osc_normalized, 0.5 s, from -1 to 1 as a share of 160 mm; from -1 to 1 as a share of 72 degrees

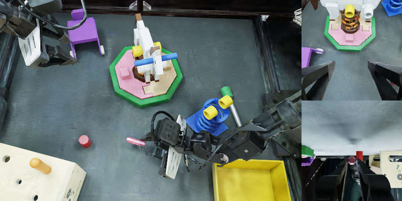R -69 -17 43, 22 83 -51, -97 25 -1, 14. L 101 158 207, 20 -62 -76, -95 -31 1, 50. Camera -261 -11 699, 44 -4 -90, 1 -100 5

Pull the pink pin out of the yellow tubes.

[0.005, 0.008, -0.066, -0.043, 0.016, 0.000, 1.00, 0.000, 0.000, 0.000, 0.000, 0.000, 0.000, -0.69]
